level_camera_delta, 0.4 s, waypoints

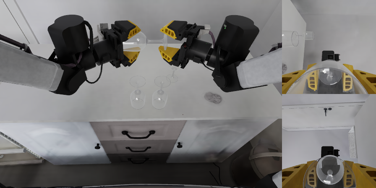R 70 255 417, -84 1 54, 1 100 -1, 54. L -12 255 411, 80 3 59, 2 -100 3, 56. Camera 505, 1 77 63, 100 -1 0

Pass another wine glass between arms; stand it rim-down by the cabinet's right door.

R500501500500500500492 L500500500500500500497
